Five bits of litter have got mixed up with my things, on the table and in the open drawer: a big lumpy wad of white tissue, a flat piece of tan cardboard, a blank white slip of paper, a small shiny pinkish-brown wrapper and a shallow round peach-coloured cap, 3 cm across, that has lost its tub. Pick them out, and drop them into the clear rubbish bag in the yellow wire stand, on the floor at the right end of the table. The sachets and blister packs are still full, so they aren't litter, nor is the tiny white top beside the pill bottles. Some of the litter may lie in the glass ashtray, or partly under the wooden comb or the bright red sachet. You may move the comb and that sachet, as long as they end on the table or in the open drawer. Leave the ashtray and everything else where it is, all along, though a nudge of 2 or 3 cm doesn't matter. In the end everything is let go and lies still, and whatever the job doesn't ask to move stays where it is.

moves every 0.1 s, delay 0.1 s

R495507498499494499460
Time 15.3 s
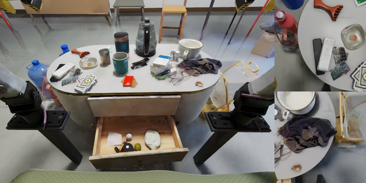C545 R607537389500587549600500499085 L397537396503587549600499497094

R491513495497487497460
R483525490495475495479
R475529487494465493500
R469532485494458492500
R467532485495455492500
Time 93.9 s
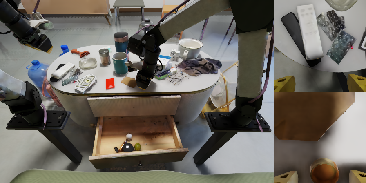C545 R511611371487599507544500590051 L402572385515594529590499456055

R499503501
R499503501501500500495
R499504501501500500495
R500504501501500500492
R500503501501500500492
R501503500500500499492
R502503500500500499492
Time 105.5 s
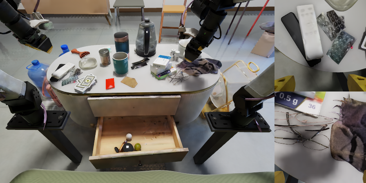C545 R559582383489597520560491579078 L402572385515594529590499456055

R422508480493493497500
R419507489494493497500
R418507494495493497500
R418508496495492497500
R419512496495491497500
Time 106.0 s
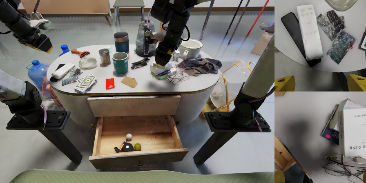C545 R524581378486598513546495589078 L402572385515594529590499456055

R419516495494490496500
R430529493494490495500
R440541492493490495500
R466552491493494494500
R483554493495497494500
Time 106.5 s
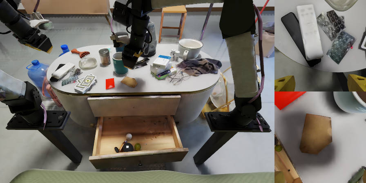C545 R494590378484598507534498594078 L402572385515594529590499456055

R494544495497498495500
R496536496498499497500
R496529497498499497500
R498526496498499497500
R498523495498499496500
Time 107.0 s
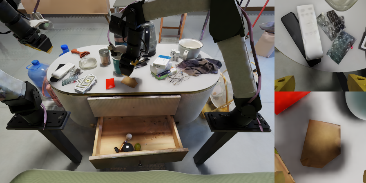C545 R493594378484598507533498594078 L402572385515594529590499456055

R500523495497499496500
R500522495497499496500
R500522495497499496500
R501520495497499496500
R501514495498499496500
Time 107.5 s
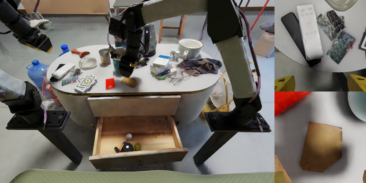C545 R493599377486599506533499594078 L402572385515594529590499456055

R500505497
hold
R500497501
R501497501
R501497501
R500497502
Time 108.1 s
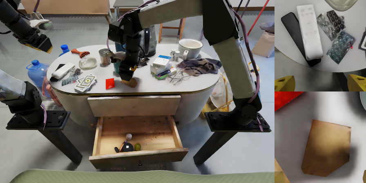C545 R493601376488599504532500595078 L402572385515594529590499456055

R500497502
R499497502
R500499502
hold
hold
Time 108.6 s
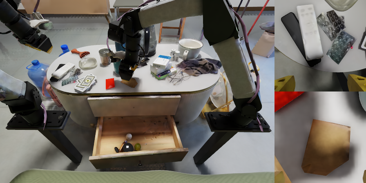C545 R493600376488599504532500595078 L402572385515594529590499456055

R500508503500502499500
R500516504499504497500
R500523505499505496500
R500526505498505496500
R501522504499504497500
R498516504
R497511504
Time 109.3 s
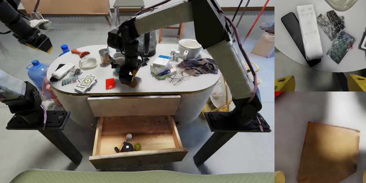C545 R493608376493600502535501594078 L402572385515594529590499456055

R497510504
R499511503
R501514502
R502515501
R503515501
